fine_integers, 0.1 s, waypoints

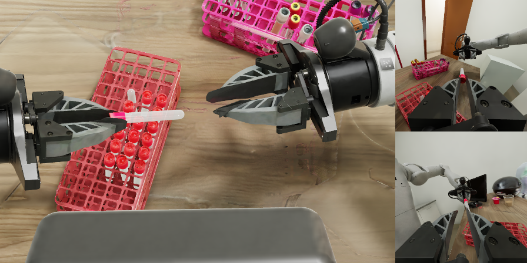R 335 -41 240, -23 97 0, 93 22 -30, 26. L 323 72 227, 21 -95 -24, -93 -28 25, 13. Camera 6 -4 842, 44 -2 -90, -1 -100 1
33534,-4098,24007,-11910,-11070,-8106,2555,32347,7158,22717,16758,-10099,10562,1326

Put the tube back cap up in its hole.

33676,-4262,24169,-11988,-11083,-8145,2550,34659,6810,22044,18058,-14470,10133,0
